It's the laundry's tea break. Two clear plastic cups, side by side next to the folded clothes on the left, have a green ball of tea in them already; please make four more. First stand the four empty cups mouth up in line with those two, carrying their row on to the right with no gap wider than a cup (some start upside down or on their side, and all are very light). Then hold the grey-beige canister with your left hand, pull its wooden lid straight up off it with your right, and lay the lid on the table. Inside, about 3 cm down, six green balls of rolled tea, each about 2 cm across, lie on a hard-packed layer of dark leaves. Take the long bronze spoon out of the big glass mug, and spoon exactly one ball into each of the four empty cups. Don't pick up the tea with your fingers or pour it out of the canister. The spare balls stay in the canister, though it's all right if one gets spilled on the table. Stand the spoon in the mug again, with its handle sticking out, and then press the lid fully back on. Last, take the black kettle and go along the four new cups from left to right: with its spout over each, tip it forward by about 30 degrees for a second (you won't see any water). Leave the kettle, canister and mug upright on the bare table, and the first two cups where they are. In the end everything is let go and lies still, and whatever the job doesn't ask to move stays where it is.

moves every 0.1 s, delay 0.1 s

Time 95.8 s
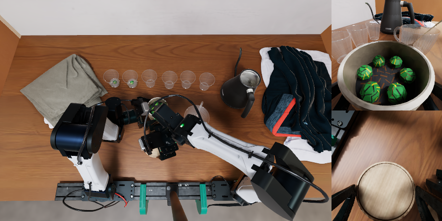C571 R491679273450585483465498594086 L495682313592521533534500406088

R510537489497502492490
R508532491497502493490
R508527490497501494490
R508524490497501494490
R507517495499501495490
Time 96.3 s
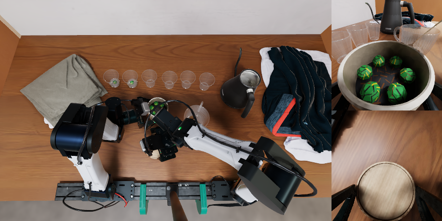C571 R491686272451586482466500594086 L495682313592521533534500406088

R505513500500501496490
R505513500499501495514
R505513499499501495511
R504513498499500496508
R504513498500501496500
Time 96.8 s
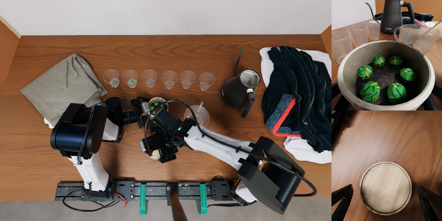C571 R491686272451586482467501594095 L495682313592521533534500406088

R504513498499500496500
R504513498499501496500
R504513498499500496500
R504513498499501495500
R504513498499500496500
R504513498499500496500
R504513498499500496500
R504513498499501496500
R504513498499501496500
R504511498500501496500
R503510498500501496500
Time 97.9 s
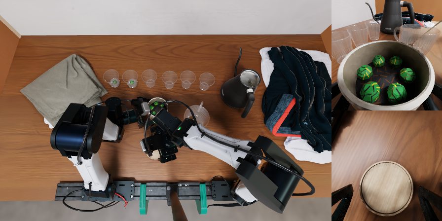C571 R492687272452586482466501594095 L495682313592521533534500406088

R504510498500501496500
R503509499500501497500
R503509499500501497500
R503509498500500497500
R503509498500500497500
R503509498500500497500
R503509498500500497500
R503509498500500497500
R503508498500501497500
R503506499
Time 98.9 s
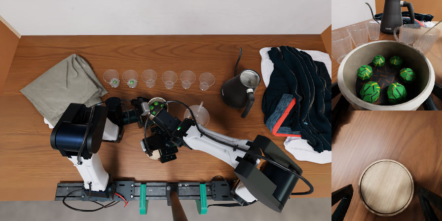C571 R492688272453587482467502594095 L495682313592521533534500406088

R502504499
R502504498
R502504498
R502504498
R502504498
R502504498
R502504497
R502503497
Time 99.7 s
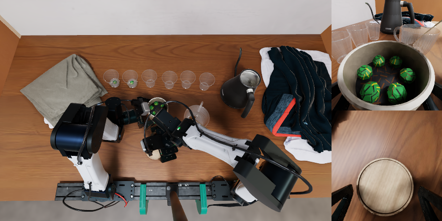C571 R492689273454587483467501594095 L495682313592521533534500406088

R502503497
R502502497
R502502497
R509499496498500500500
R516495494497499501500
R519483500499499502500
R519467510501499505500
R518449512503504505500
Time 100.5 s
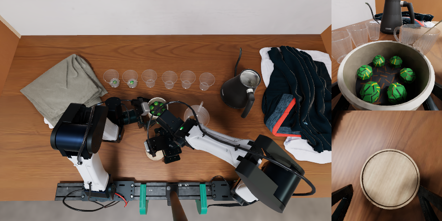C571 R497689272456588481468504595095 L495682313592521533534500406088

R518438511503508504500
R529443508503521502491
R543456507502534499491
R556469504499545496482
R562479502496550493482
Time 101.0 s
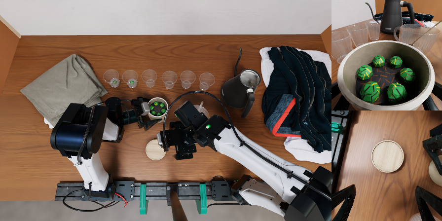C571 R510670274453588493489503599084 L495682313592521533534500406088

R561479504496552494482
R561477506497553494482
R560472508499553495485
R559467511501552496492
R553473516503549496500
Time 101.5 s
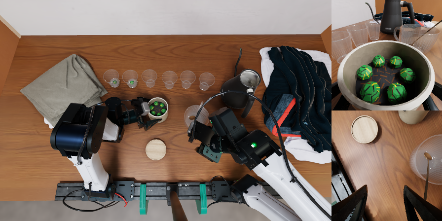C571 R534661274465592515551506586052 L495682313592521533534500406088

R546479522504546497500
R529495520503532497500
R514505517502519498500
R505504512502510499500
R505504504500506499500
